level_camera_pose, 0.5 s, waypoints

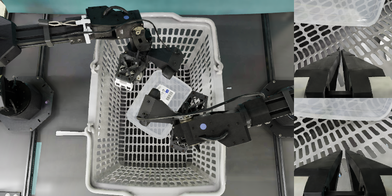R 95 625 95, 11 95 28, 37 -30 88, 0. L -59 624 201, -9 95 -31, -36 -32 -88, 0. Camera 795, -3 97 24, 100 3 0
R524656274511595528537470588000 L485656300491595469464468412000

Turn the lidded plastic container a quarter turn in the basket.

R524663274514595528537469587000 L484663300488594468465466413000
